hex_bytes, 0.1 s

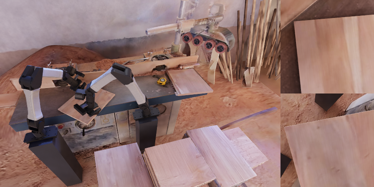R -346 908 770, -24 97 -3, -78 -17 60, 74. L -508 905 951, 35 88 31, 81 -12 -58, 74. Camera 927, 0 69 72, 100 0 0

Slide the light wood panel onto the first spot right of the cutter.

89485F84C78C88B87004181B81D8337A57FC840047
